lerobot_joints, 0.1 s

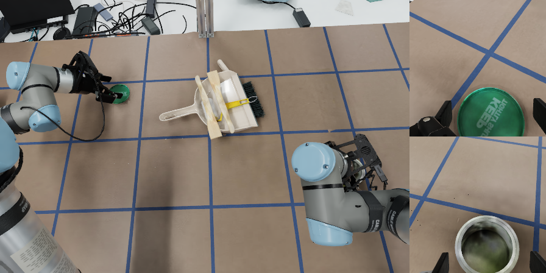R joints 92 -83 142 -161 -127 74, 392 -387 89, 17 -60 -79, -96 -26 0, 88. L joints -69 -130 -98 -30 48 75, 738 329 42, 35 -54 -76, -83 -55 1, 88. Camera 178 -17 824, 41 4 -91, -2 -100 -5
{"right_j1.pos": 92.2, "right_j2.pos": -83.4, "right_j3.pos": 142.2, "right_j4.pos": -160.5, "right_j5.pos": -127.2, "right_j6.pos": 73.5, "right_grip.pos": 100, "left_j1.pos": -68.9, "left_j2.pos": -130.2, "left_j3.pos": -97.7, "left_j4.pos": -30.2, "left_j5.pos": 48.5, "left_j6.pos": 74.9, "left_grip.pos": 100}

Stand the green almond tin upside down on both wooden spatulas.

{"right_j1.pos": 92.2, "right_j2.pos": -83.4, "right_j3.pos": 142.2, "right_j4.pos": -160.5, "right_j5.pos": -127.2, "right_j6.pos": 73.5, "right_grip.pos": 100, "left_j1.pos": -69.0, "left_j2.pos": -129.7, "left_j3.pos": -97.7, "left_j4.pos": -31.4, "left_j5.pos": 48.4, "left_j6.pos": 74.0, "left_grip.pos": 100}
